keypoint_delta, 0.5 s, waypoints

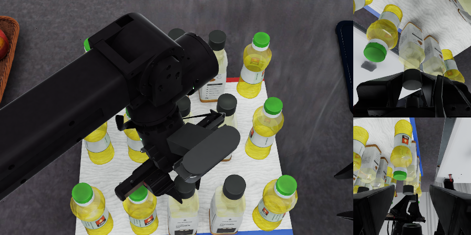R 216 511 186, -65 76 9, -12 1 -99, 50. L 13 557 211, 27 91 -32, 75 1 66, 29. Camera 760, 0 86 51, 100 0 0

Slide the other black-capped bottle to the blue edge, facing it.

R500500500499501494500499503 L504506506493501494507502508
